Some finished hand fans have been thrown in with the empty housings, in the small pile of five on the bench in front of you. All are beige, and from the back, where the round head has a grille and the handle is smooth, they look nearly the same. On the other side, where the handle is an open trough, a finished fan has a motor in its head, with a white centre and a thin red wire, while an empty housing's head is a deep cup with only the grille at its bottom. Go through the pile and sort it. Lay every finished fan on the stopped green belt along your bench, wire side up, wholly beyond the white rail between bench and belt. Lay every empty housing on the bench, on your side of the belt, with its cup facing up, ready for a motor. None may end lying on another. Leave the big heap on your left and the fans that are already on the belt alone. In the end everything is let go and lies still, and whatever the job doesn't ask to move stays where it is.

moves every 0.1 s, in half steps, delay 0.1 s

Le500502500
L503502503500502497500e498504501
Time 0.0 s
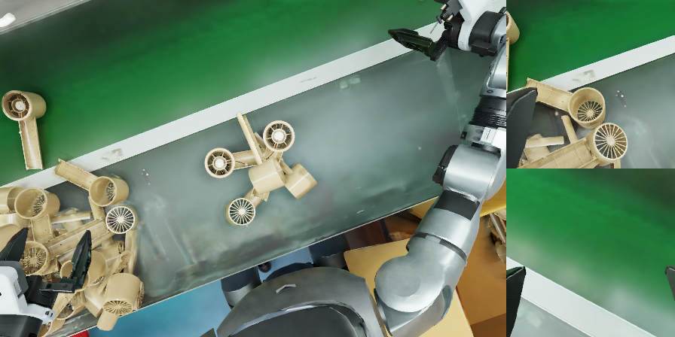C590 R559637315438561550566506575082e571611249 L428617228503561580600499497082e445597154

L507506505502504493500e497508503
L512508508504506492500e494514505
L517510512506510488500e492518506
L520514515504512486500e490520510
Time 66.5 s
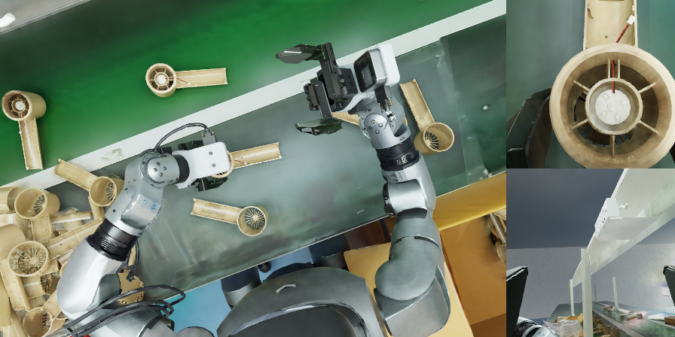C590 R505596273427433485473508596080e562635239 L481665253556582511525496403058e438617207

L505444496
L503460495
L503482495
L502490496
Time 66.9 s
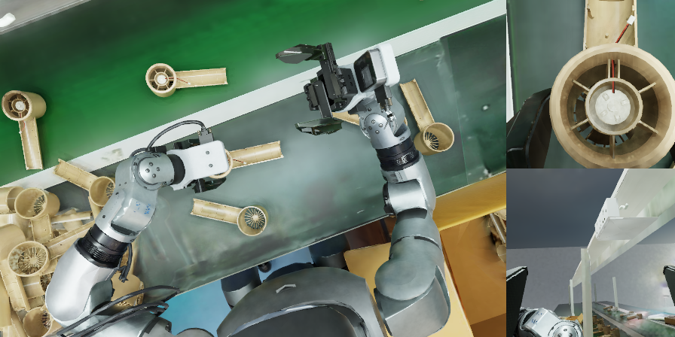C590 R505596273427433485473508596080e562635239 L481656253556582511525496403058e437613207

L500498497
L502498499
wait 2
L502498506500496500490
L506496513502492499490
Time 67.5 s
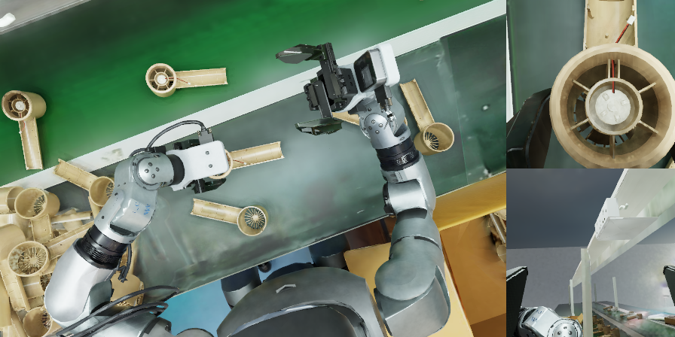C590 R505596273427433485473508596080e562635239 L481656253556582511525495403058e437613207

L511494535506484498490
L513494551507476496490
L516494570510466497490
L516492580513460497490
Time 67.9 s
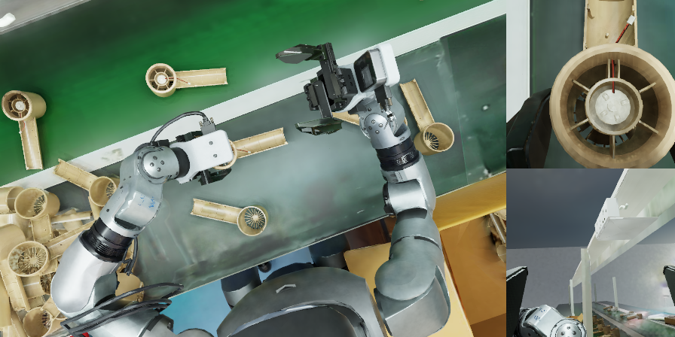C590 R505596273427433485473508596080e562635239 L484655259556581518533498406058e439614210

L510494556509472498490
L508492558510472500490
L510492566512466498490
L512492552510474497490
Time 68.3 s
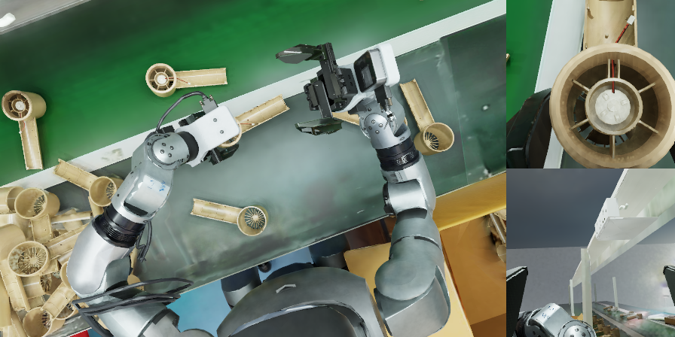C590 R505596273427433485473508596080e562635239 L486655270552579533550503414058e443616215

L506492557510470500490
L509492568512466498490
L510494554509474498490
L504492559510472500490
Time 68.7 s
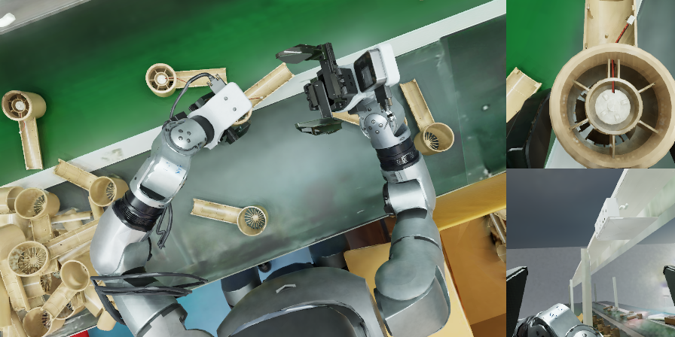C590 R505596273427433485473508596080e562635239 L490654280547576546564506423058e449619221

L507490569513466500490
L511490555510474500490
L503490557510470500490
L502490568514466501490
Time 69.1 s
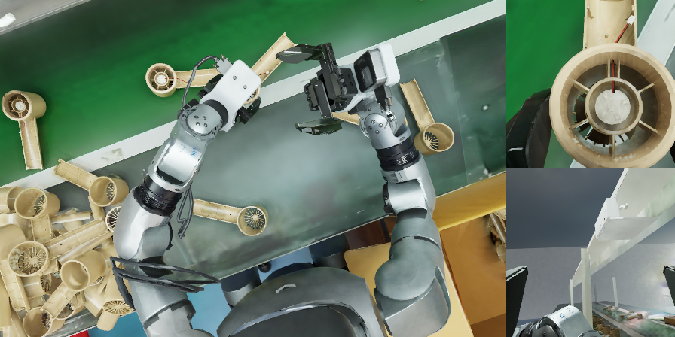C590 R505596273427433485473508596080e562635239 L492653289540573556576509435058e456621225

L509492555513474500490
L502494560513472500490
L504498571514468501490
L513526564513472500490
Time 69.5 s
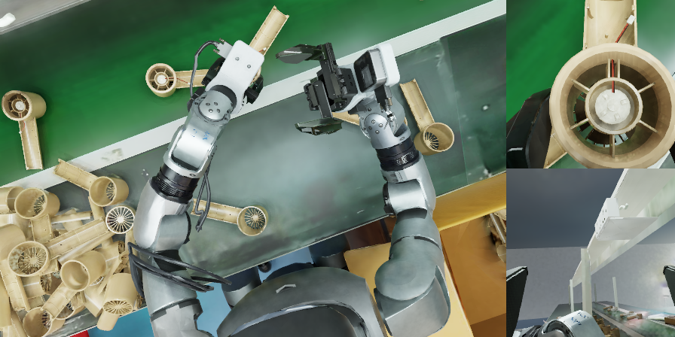C590 R505596273427433485473508596080e562635239 L494653299530569566586511450058e463622229

L500554547511478501490
L490544526508488504490
L494536515507496505490
L502534506505502503490
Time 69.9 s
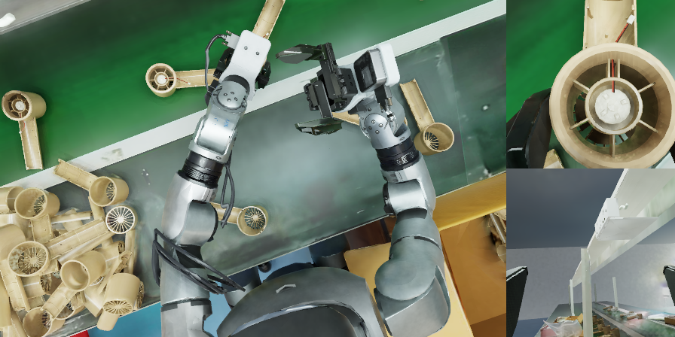C590 R505596273427433485473508596080e562635239 L495661306522566572592512462058e472623231

L503534503
L507526502504504505490
L505510503504504505490
L507504502
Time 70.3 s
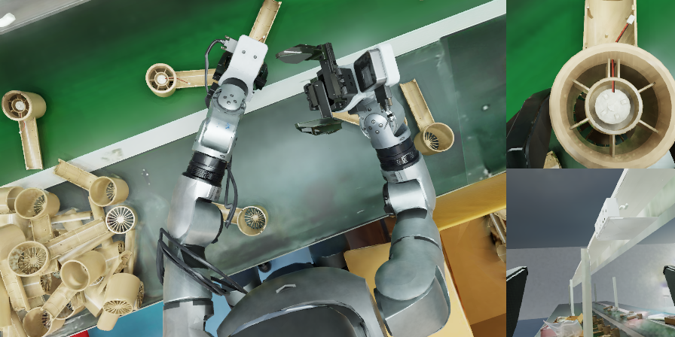C590 R505596273427433485473508596080e562635239 L494666306520566572592512463058e474624230

L510498502503504503523
L507498502503504503523
L508496501503504503518
L508494501
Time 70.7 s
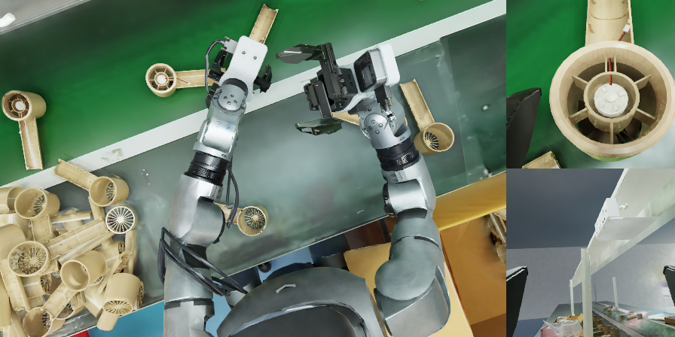C590 R505596273427433485473508596080e562635239 L494667306520566572592512463078e474624230

L507484496
L508476488
L504452473
L506432459
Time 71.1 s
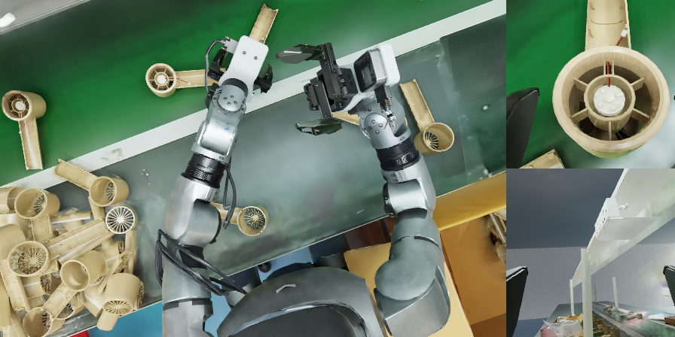C590 R505596273427433485473508596080e562635239 L493665305520566573592514462080e472625230

L509422454
L512424454
L508444465
L505462475
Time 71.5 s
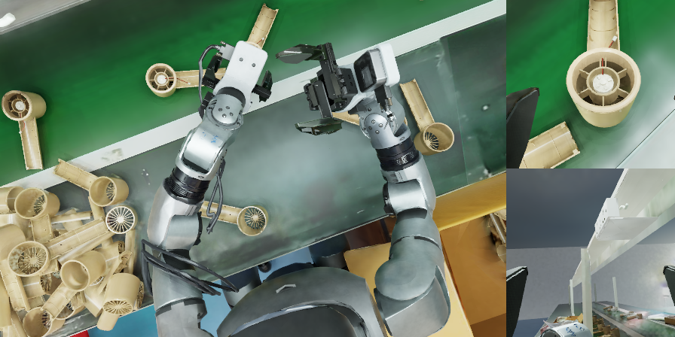C590 R505596273427433485473508596080e562635239 L493653299520566573591514462080e465626228

L507482486
L505492493
L503498497
L504498499
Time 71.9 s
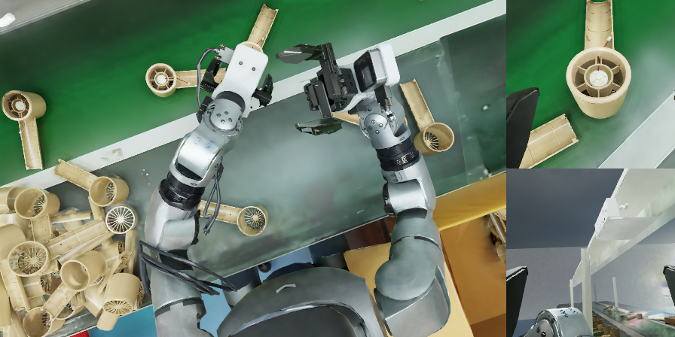C590 R505596273427433485473508596080e562635239 L493649297521566572591513461080e464625228

L504498499
L503498497
L503498497
L506498498
L504498499
L503500497
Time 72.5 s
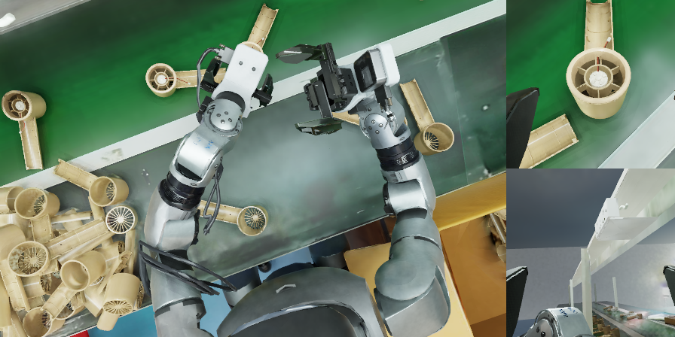C590 R505596273427433485473508596080e562635239 L493649296521566572591514461080e464625228

L506500498
L504500499
L504500499
L506500498
L504500499
L504500499
L506500498
L504498499
L504498499
L506500498
L506500498
L504500499
L504500499
L504500499
L504500499
L504498499
L504498499
L504498499
L504498499
L504498499
L503498497
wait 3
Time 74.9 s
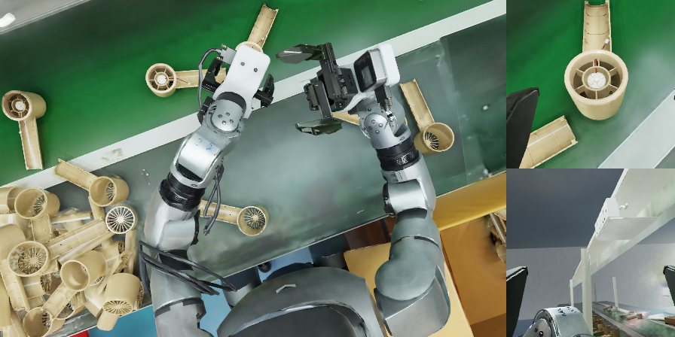C590 R505596273427433485473508596080e562635239 L494649296521565573591514461080e464625228

hold
hold
hold
hold
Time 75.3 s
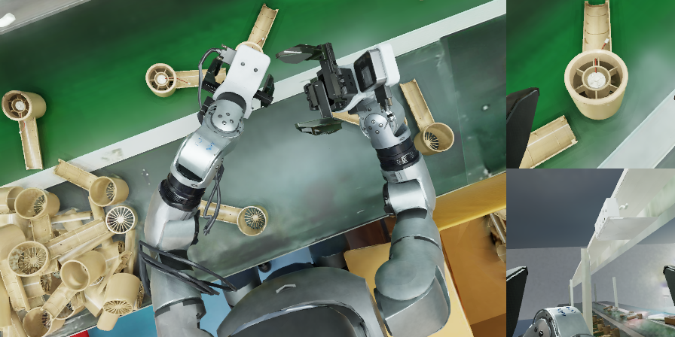C590 R505596273427433485473508596080e562635239 L494649296521565573591514461080e464625228

done
